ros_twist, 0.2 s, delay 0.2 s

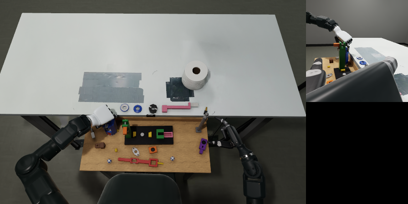R 422 -280 198, 30 95 2, 95 -30 8, 97, tips -13 46 193, -3 161 188, -19 101 133, -40 110 125, -61 122 120. L 486 210 51, -19 -17 -97, 64 -77 0, 68, tips 62 73 159, 54 172 156, 50 112 118, 72 114 107, 94 120 97. Camera 77 -37 1145, 44 2 -90, 5 -100 0

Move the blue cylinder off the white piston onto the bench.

right_twist: {linear: {x: 0.000, y: 0.000, z: 0.000}, angular: {x: 0.00, y: 0.00, z: 0.00}}
right_gripper: {position: 0.097}
right_thumb: {thumb_x: 0.000, thumb_y: 0.000, thumb_z: 0.000}
right_index: {index_x: 0.000, index_y: 0.000, index_z: 0.000}
right_middle: {middle_x: 0.000, middle_y: 0.000, middle_z: 0.000}
right_ring: {ring_x: 0.000, ring_y: 0.000, ring_z: 0.000}
right_little: {little_x: 0.000, little_y: 0.000, little_z: 0.000}
left_twist: {linear: {x: -0.001, y: 0.001, z: 0.047}, angular: {x: 0.00, y: 0.00, z: 0.00}}
left_gripper: {position: 0.048}
left_thumb: {thumb_x: 0.000, thumb_y: 0.000, thumb_z: 0.000}
left_index: {index_x: 0.000, index_y: 0.000, index_z: 0.000}
left_middle: {middle_x: 0.000, middle_y: 0.000, middle_z: 0.000}
left_ring: {ring_x: 0.000, ring_y: 0.000, ring_z: 0.000}
left_little: {little_x: 0.000, little_y: 0.000, little_z: 0.000}
